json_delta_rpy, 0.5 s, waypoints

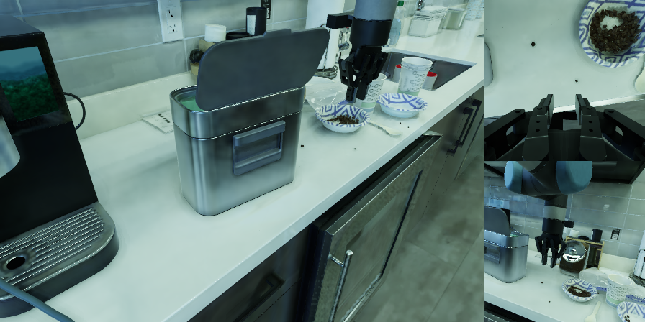R 580 -3 155, 1 0 -100, 12 -99 0, 28. Camera 98 535 405, 75 -38 -54, -46 -89 0

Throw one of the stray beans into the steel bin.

{"arm": {"position": {"x": -1.1, "y": -28.7, "z": -125.9}, "rotation": {"roll": 0.4, "pitch": 0.2, "yaw": 0.3}, "grip": 0.24}}
